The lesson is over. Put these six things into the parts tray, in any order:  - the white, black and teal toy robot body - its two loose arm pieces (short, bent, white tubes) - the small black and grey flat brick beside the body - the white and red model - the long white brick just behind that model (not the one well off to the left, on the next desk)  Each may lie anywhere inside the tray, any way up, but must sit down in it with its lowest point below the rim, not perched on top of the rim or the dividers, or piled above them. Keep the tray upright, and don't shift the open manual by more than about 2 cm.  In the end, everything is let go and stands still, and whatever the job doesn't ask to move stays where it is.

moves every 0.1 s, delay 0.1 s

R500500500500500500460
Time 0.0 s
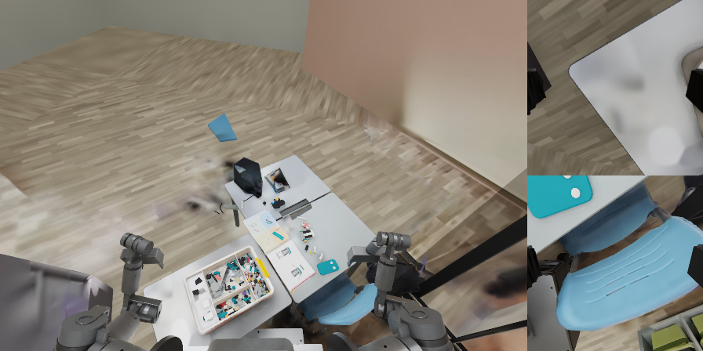C548 R625810368498600501600502499096e634792314 L359806364500600501600500503096e357792313

R500499500500500500460
R500499500500500500461
R500500500500500500472
R500500500500500500490
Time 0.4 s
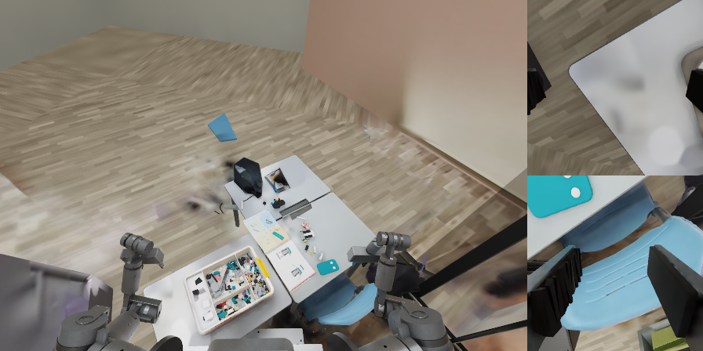C548 R625809368498600501600502499039e634792314 L359806364500600501600500503096e357792313

hold
hold
hold
R497503505500502500500e496500501
R489513517500508501500e486501504
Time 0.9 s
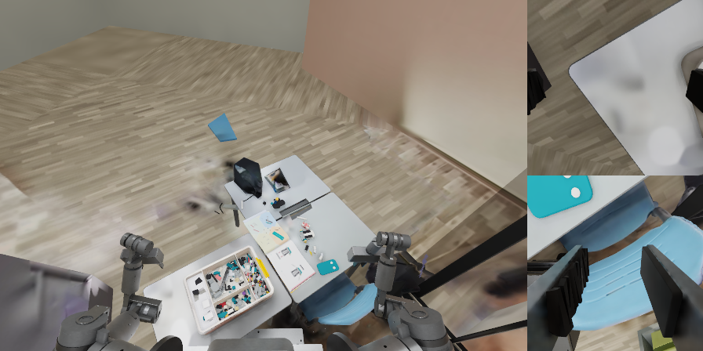C548 R625810368498600501600502498033e633792314 L359806364500600501600500503096e357792313

R478524531499514503500e474501507
R467534538498518502500e464499509
R458542542498520501500e457498510
R452544539498519500500e454495509
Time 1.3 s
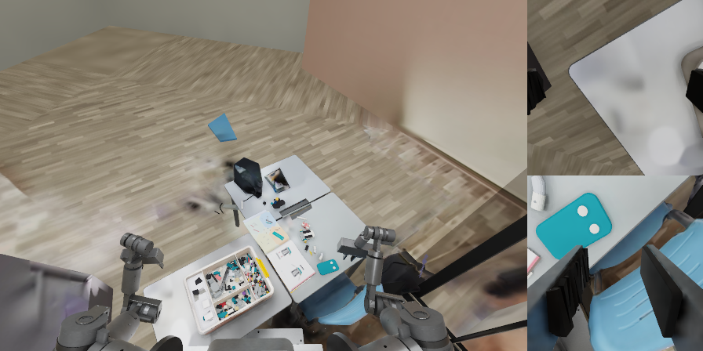C548 R615822382496600500597504475033e621792317 L359806364500600501600500503096e357792313

R450543533499516499500e455493508
R452537525499512498500e460493506
R459528516499509498500e469493505
R474516509500505498500e482496502
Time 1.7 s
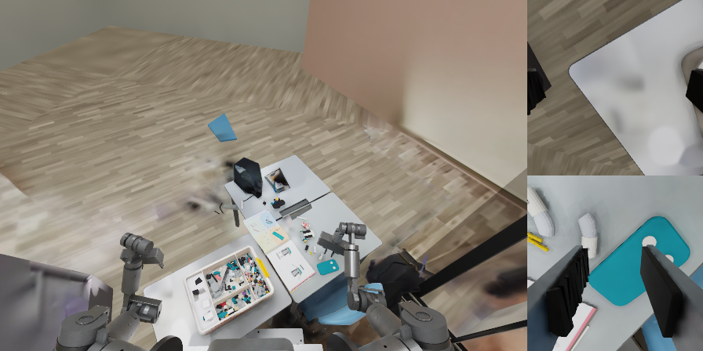C548 R595839395499600500588501453033e605789320 L359806364500600501600500503096e357792313

R490505502e494499500
R498501500
hold
hold
